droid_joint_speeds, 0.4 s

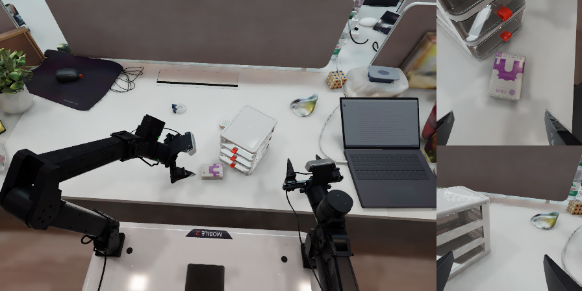R joints 3 1 0 0 -8 -2, 244 -265 157, 98 20 -5, 20 -98 3, 88. L joints -25 78 42 -20 33 42, 252 88 91, 16 -70 -69, -97 -24 2, 83. Camera -164 -14 828, 55 1 -83, 5 -100 2

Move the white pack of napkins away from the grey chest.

[0.00, 0.00, 0.00, 0.00, 0.00, 0.00, 0.00, -0.14, 0.24, 0.24, -0.20, -0.08, 0.16, 0.07]
